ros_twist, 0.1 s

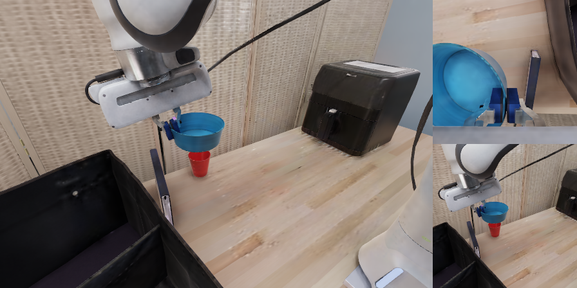R 386 326 292, -3 -21 -98, 14 97 -21, 4. Camera 6 465 500, 72 -47 -52, -54 -84 1

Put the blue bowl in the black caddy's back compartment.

twist: {linear: {x: -0.024, y: 0.125, z: 0.034}, angular: {x: -0.02, y: -0.03, z: 0.02}}
gripper: {position: 0.000}
